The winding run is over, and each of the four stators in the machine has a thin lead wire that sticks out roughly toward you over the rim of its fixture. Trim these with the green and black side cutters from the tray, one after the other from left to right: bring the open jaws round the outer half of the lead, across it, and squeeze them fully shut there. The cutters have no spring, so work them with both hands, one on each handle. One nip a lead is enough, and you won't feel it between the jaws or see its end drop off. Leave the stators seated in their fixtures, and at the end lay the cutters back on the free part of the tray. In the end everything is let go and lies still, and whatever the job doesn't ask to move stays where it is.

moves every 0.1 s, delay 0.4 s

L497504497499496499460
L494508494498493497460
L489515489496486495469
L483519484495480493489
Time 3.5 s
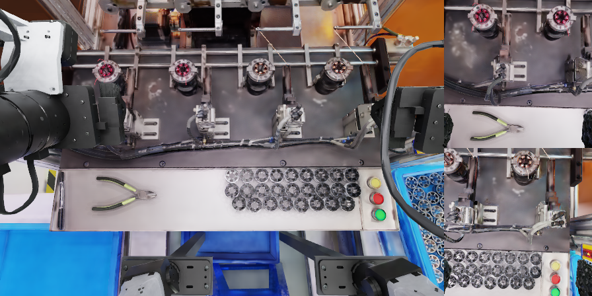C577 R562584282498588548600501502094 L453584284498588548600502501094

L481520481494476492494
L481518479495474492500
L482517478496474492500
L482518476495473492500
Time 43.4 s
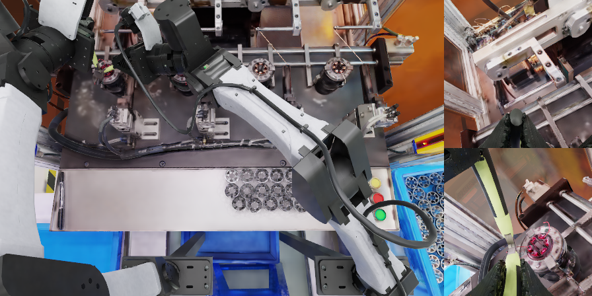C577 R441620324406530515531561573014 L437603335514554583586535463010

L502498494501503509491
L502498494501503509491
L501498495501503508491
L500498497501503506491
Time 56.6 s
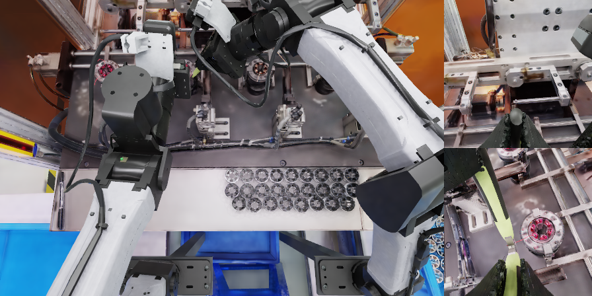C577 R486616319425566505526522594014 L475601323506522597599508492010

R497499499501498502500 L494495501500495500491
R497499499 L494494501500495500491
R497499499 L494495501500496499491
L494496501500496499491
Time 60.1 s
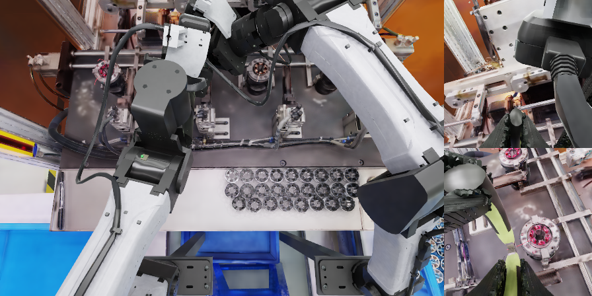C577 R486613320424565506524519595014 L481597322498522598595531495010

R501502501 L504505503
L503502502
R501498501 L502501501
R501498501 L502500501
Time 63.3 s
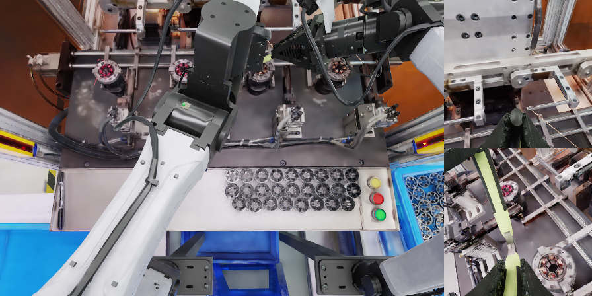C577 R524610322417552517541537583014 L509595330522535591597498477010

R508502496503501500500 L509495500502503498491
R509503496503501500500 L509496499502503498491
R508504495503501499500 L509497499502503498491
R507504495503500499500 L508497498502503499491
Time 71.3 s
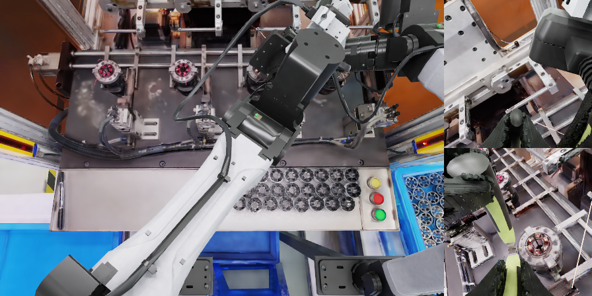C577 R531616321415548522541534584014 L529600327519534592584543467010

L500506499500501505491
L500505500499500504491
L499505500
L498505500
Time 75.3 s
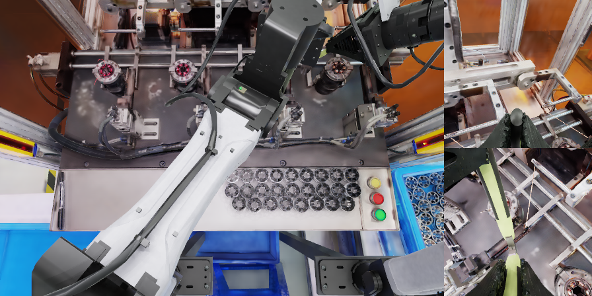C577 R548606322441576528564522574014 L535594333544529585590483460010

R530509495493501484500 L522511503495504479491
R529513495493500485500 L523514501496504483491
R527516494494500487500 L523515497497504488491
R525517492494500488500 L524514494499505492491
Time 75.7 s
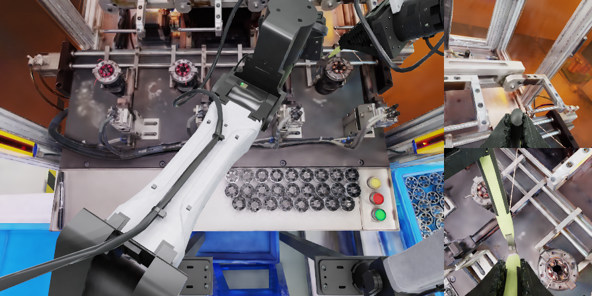C577 R555605323450582526567517572014 L538597336548526584585462463010

R522515492494500489500 L522512493500505494491
R517514493495500491500 L517509493500505496491
R514514493495500492500 L515509492501505498491
R513514493495500493500 L515508490501505500491
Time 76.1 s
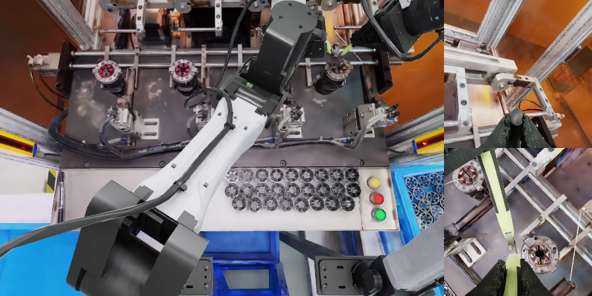C577 R560606325457587525568513572014 L542601338551523583579448466010

R513516493495500493500 L516510490501505501491
R513517492495500494500 L517512489501505502491
R513518491494500494500 L517513488501506502491
R511518490494500494500 L516512488501506502491
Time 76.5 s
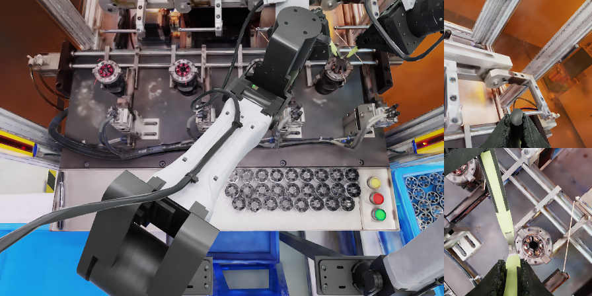C577 R563607325460588525569512571014 L544603338552522582577445466010

R509514491495500495500 L513509489502506502491
R508513491496500495500 L512508490502506502491
R508511492496500495500 L512505490502505502491
R508509492496499495500 L512504491502505501491
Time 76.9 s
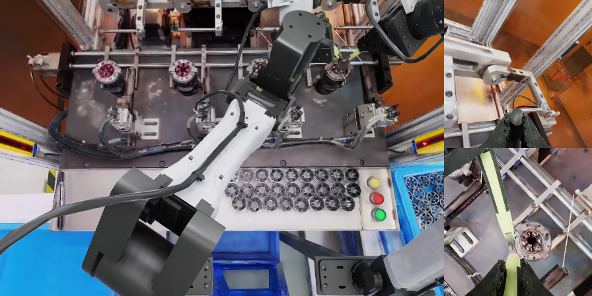C577 R564609324461589523570512571014 L546605338552523582577446466010

R508507492497499495500 L511502491503505501491
R508507492497500495500 L510502491502505501491
R507507493497500495500 L509502492502505501491
R506504494498500496500 L508500494502505501491
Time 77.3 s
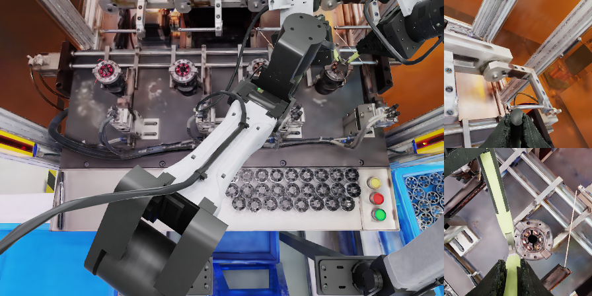C577 R565610324461589522570513571014 L546607338552524582577446466010

R505501496499500497500 L506496496502504500491
R504500498 L504496498501503500491
R504499499 L503496499501503499491
R504499499 L503496499
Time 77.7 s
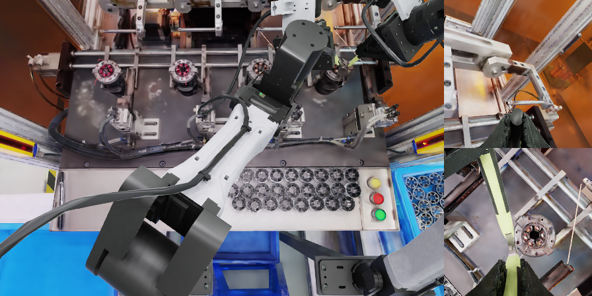C577 R565612323462590520570514571014 L548608336553524581577447465010

R503499500 L502497499
R503499500 L501496500
R502498501 L501496500
R502498501 L500496501
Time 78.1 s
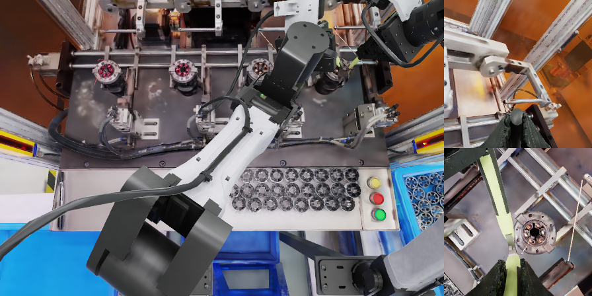C577 R566612322463591519570514570014 L548608335554524581578448463010

R501498501 L499496501
R501498502 L499496501
R500498501 L499496501
L498496501
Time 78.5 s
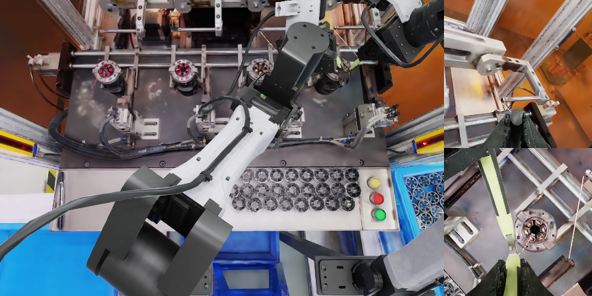C577 R566613322464591518570514570014 L549608335555524580577448462010

L498496501
L498497501
L498497501
L498497501
L498497501
R501501502502499499500 L501496501504498505491
R502503502 L504495500507498511491
R503503502 L506494500508498511491
R502503502 L507494499507498512491
R500502502 L507493500507498511491
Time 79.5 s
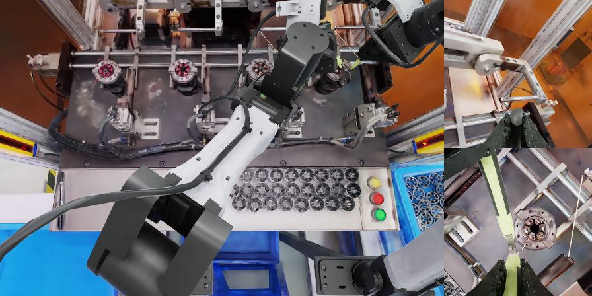C577 R566612322464591519570513570014 L549608335556523579576448461010

R500501502 L507492500506498510491
R499501502 L506492500505498509491
R499501502 L504494501503498508491
R499501502 L502495502502498506491
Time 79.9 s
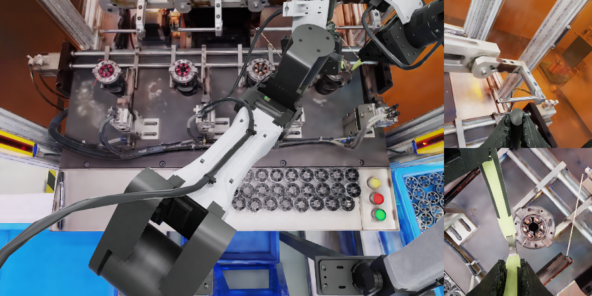C577 R567613321465592518569512571014 L551607334556522580578454458010

R498501502 L501496502501498505491
R498501502 L501497502501497505491
R498501502 L501496502501497505491
R499501502 L501497502500497504491
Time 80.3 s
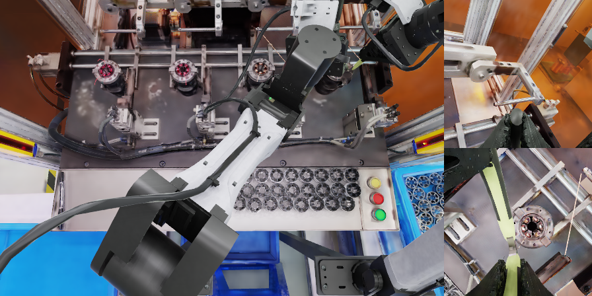C577 R567613321466592519569511572014 L553606333556521580580459456010

L499499502500497502491
L497500502499497500491
R500502501 L497501502
L498501502
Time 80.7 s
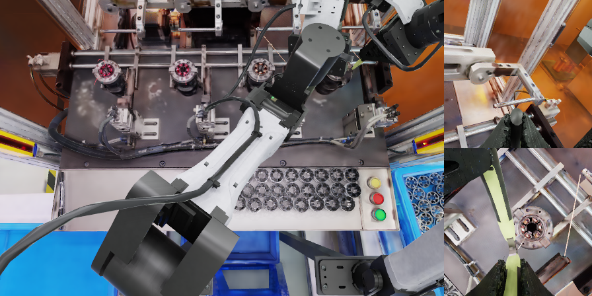C577 R567613322465592520569511572014 L553605333555521580581463454010

L498501502
L498500502
L498500502
L498500502
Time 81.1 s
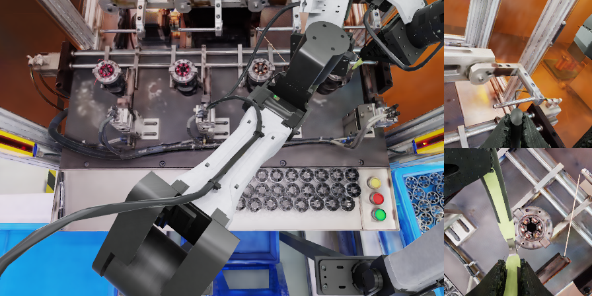C577 R567613322465591520569511571014 L554605333555522580581464454010

L498500501
L498500501
hold
R500500500499499499500 L504498499503500506491
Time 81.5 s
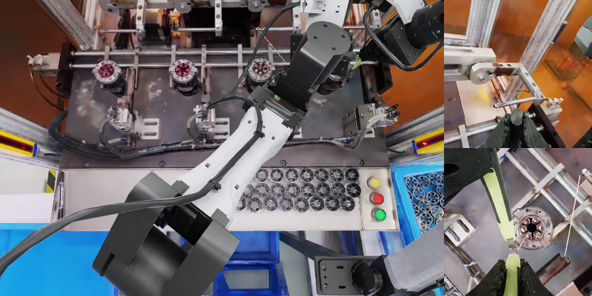C577 R567613322464591520569511571014 L554605333554523581582464455010

R500500500498498499500 L508497497506500511491
R500500500498498499500 L509496496507500513491
R500501500498498499500 L509498495507501512491
R499505498496498499500 L510503494505503512491
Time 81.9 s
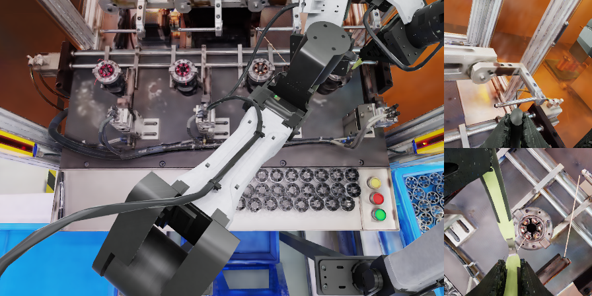C577 R567613322464591520569511572014 L554605333554523581582463456010

R499507497495498499500 L511505493504504512491
R499506497495499499500 L512505493504504512491
R499506497495499499500 L512504492504505512491
R499504497496499499500 L511504493504505511491
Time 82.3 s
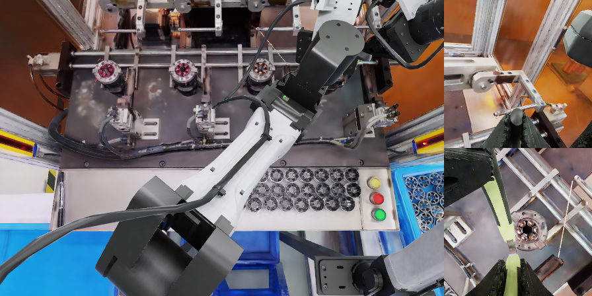C577 R567611323465591522568509572014 L555602333551521584585471456010

R499502497 L509503494503505509491
R500501498 L509502495503505507491
R501501498 L508503495503505506491
R501501498 L507503495502505505491
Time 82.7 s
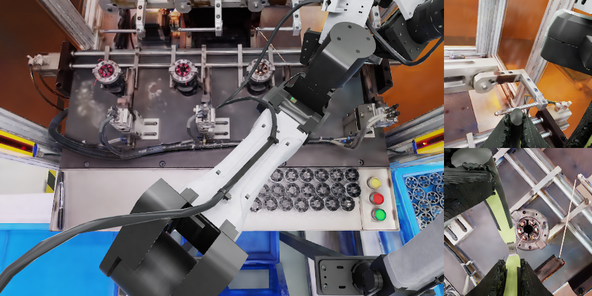C577 R567612323465592519567510573014 L557602332548522585587477456010

L507503496502505505491
L507503496502505505491
L507503496502505505491
L506503496501505504491
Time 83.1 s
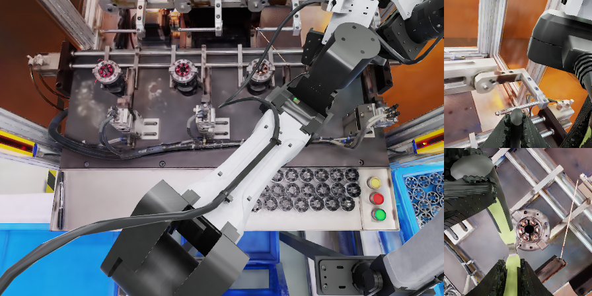C577 R567612323466592518567511573014 L557601332548523585588480456010

L504504497501504502491
L503504498500504501491
L503504498500503501491
L502504499
L502503499
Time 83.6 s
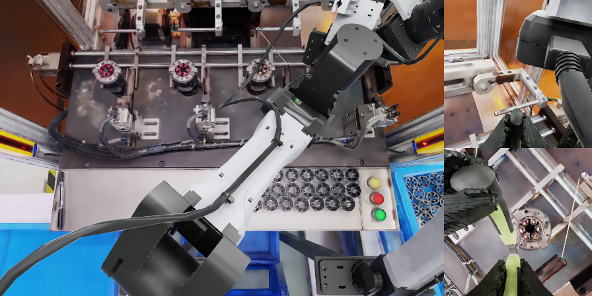C577 R567612323466592518567511573014 L558601331549522584587484454010

L502504499
L502503499
L502503499
L501503499
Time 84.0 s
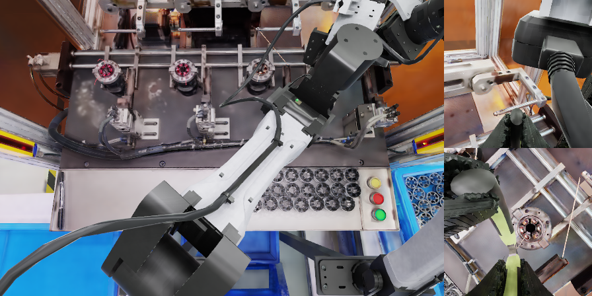C577 R567612323466592517568511573014 L558601331549522584587485453010

L501503499
L501503498
L501503499
L500503499
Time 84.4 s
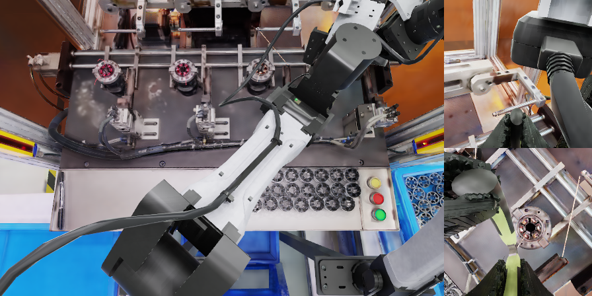C577 R567612322466592517568511573014 L559601331550522583586485452010

L500503499
L500503499
L500503499
L500503499
R498495501 L499498499
R497490501502500500500 L498493500500500499491
R494483499504500497500 L493485497503499497491
R490476496507500495500 L488477494505499494491
R486472492511500492500 L482473490509498491491
R482467489514500490500 L477467485511498489491
R485466488516501490536 L480464485512498489491
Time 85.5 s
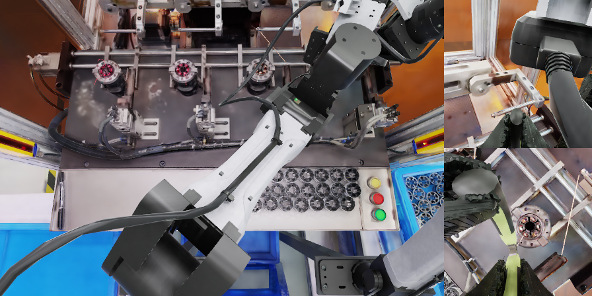C577 R568612322467593517568511573014 L559601331551521583586485451010

R487466491516501492536 L483464489512498490491
R495476498513503494520 L485465496510496491491
R503489504508504496500 L484455502510494490491
R505484502506508498500 L476460502503491489491
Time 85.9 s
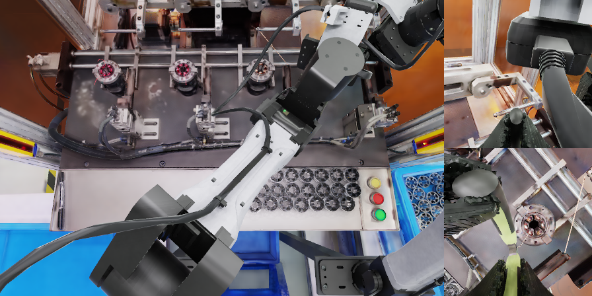C577 R564610320473594519566504575021 L556601328553515584585482450010

R507476499506512498500 L469462501497490487491
R509467489506519500500 L454458498491487483491
R511459480506525501500 L444451494487485480491
R511464481506522500500 L449448498491485481491
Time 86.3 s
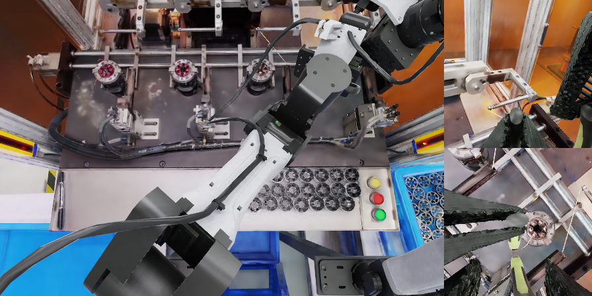C577 R561605318476593526565495576049 L556603325556513582582483446010

R510478485503517498500 L459452503496486484491
R510491479500519499500 L459460501494486484491
R510497470497525500500 L450463498489485484491
R511494474499522499500 L450458498492485484491
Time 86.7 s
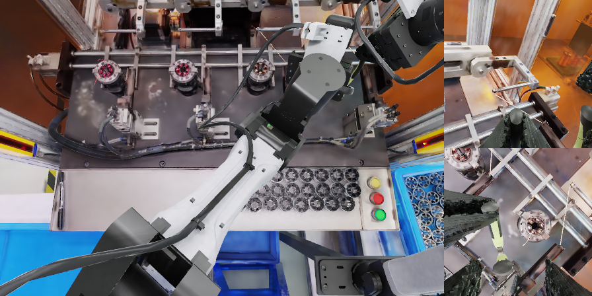C577 R561597316477591534574494567049 L550602322555520581583472451010

R510483473504525500500 L445450496492483483491
R511484470505528500500 L444451493491483482491
R510491476504524499500 L452458494492485484491
R510488478505526500500 L449457492492483483491
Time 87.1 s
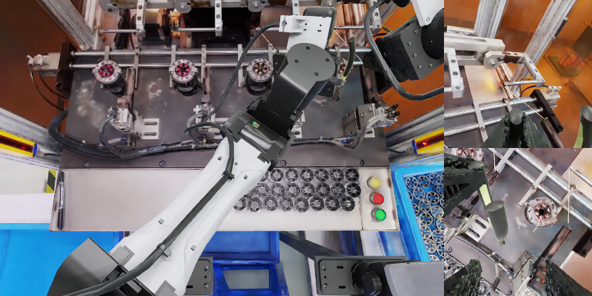C577 R561594308479591535582497557049 L543601322552527581583462460010

R512488478506529501500 L447455489491482482491
R512492482505526500500 L453455490494483484491
R512489479506527500500 L449452487495482484491
R513488477506529500500 L448452483494481483491
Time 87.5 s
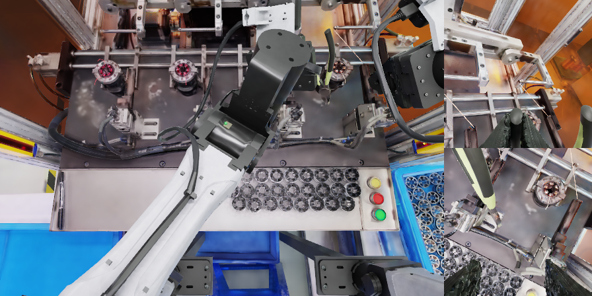C577 R560590297482591538590500543049 L532597320547534581583451473010

R512492479505526500500 L453453485496482485491
R514494484504523499500 L451454482496481485491
R516497488503520498500 L451457478496481485491
R515500492501517497500 L453460479497482486491
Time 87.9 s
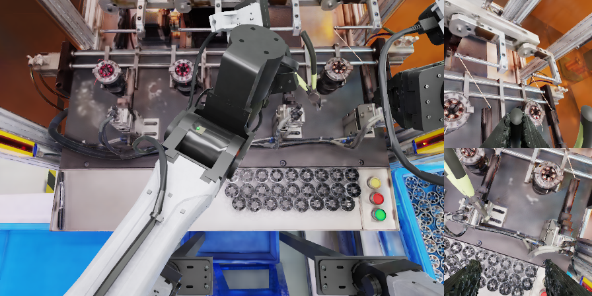C577 R559587289487589543597502526049 L522597316543543579580442488010

R514501494501514497500 L451462475497481486491
R514501497502512496500 L452467472496481486491
R514500498502510496500 L454472471495481487491
R513500498502508495500 L454477468494481488491
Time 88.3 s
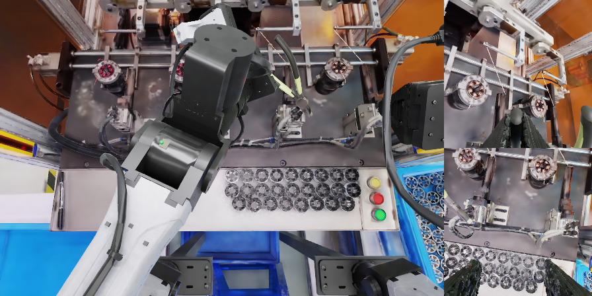C577 R558584283490588547599505512049 L512595311539549578576435503010

R513500499502508495500 L454483465492481489491
R512500499502506496500 L456486465492482489491
R509500500502505497500 L455487463492482489491
R506499501501503498500 L456489460492482489491
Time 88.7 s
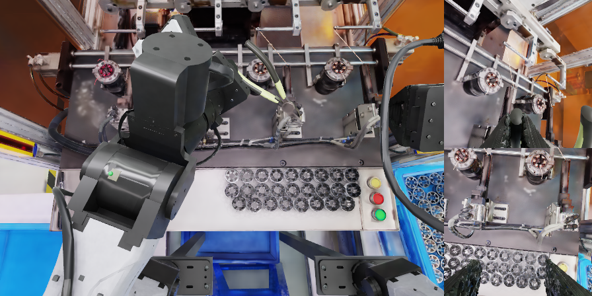C577 R559585282492588546600505508049 L502592304536553577569429517010

R503499502 L459490462492483490491
R501499502 L461491460492483490491
L461493459491484490491
L464491462492485491491
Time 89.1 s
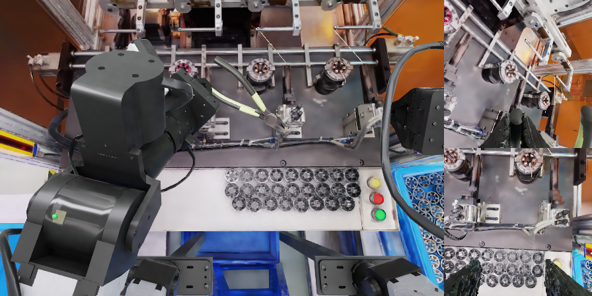C577 R561585281497588548600502502049 L491592295532559574561427532010

L465490460492485492491
L466488459493486493491
L473484465496488495491
L474486464496489497491
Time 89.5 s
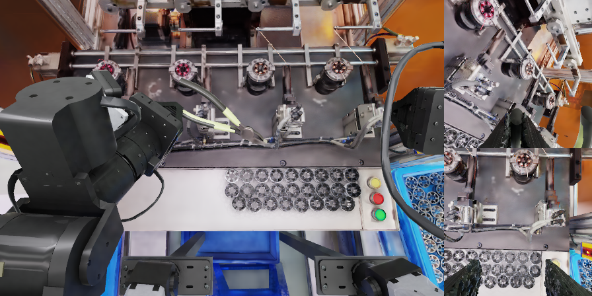C577 R562585282498588548600501501049 L480593286529565570550427547010

L474491462494489497491
L478491467495490498491
L477497466493489499491
L479502465490490499491
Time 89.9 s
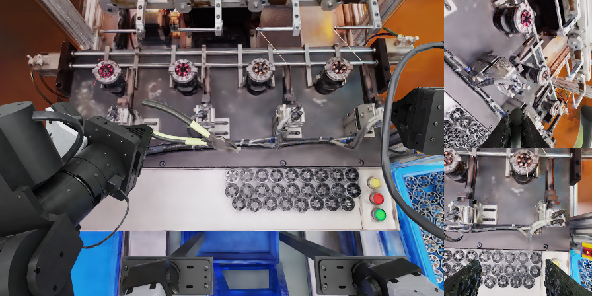C577 R562585282498588548600501501049 L469596279526571565537430561010

L480503467490490499491
L479510468488488500491
L480515467486489500491
L482515469487489500491
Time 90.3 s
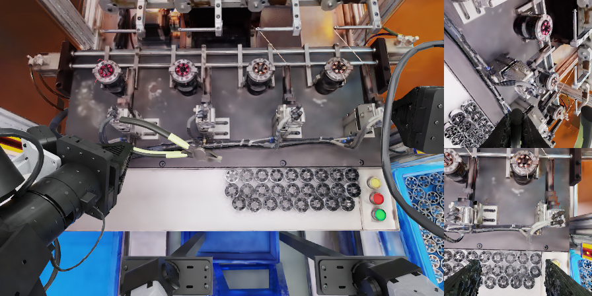C577 R562584282498588548600501501049 L461597272524575562529434569010

L483524468484488500491
L484533467481488501491
L485533467480488501491
L483536467479487502491
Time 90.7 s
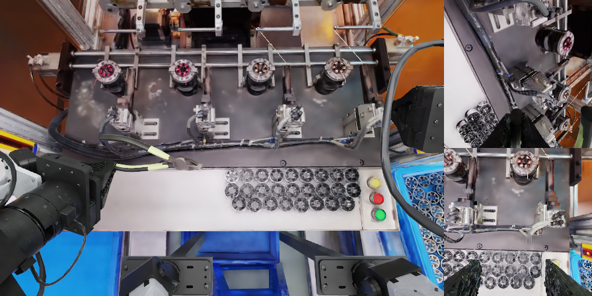C577 R562584282498588548600501501049 L454601266519580557521440577010

L483537467479486503491
L484535468480487503491
L481535470480486505491
L478536472480486506491
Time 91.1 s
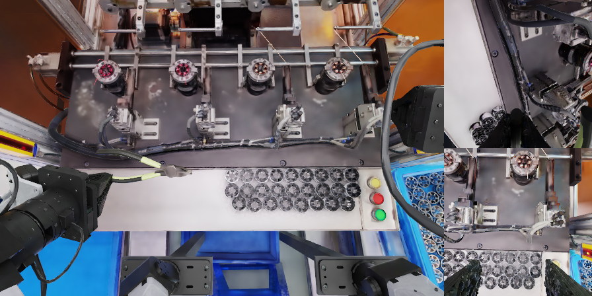C577 R562584282498588548600501501049 L449610262518586548514449585010

L478534473481486506491
L478536473481485506491
L478537474481485506491
L480537475481486506491
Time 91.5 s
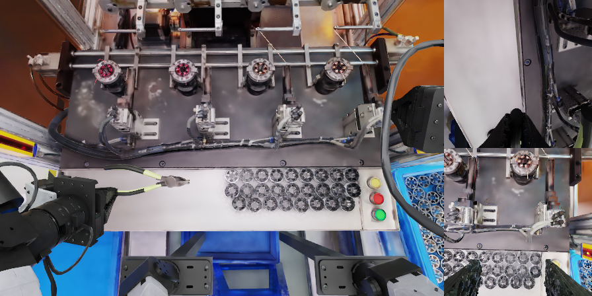C577 R562584282498588548600501501049 L447622256516592535509463593010

L482538477481487506491
L484537479482489506491
L487531481484490506491
L490526482486492506491
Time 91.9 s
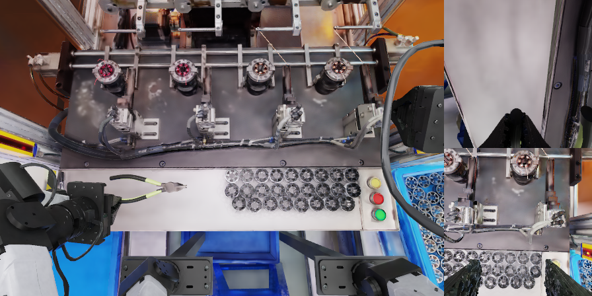C577 R562584282498588548600501501049 L444636253515596522504477597010

L491520484487493506491
L492517483488493506491
L494512482487494504491
L496509480488494504491
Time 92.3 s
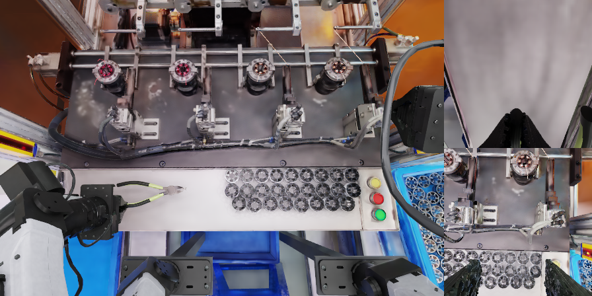C577 R562584282498588548600501501049 L442648251514598512499488599010

L496506480489494504491
L496506480489494504491
L495505480490494504491
L494505481490495504491
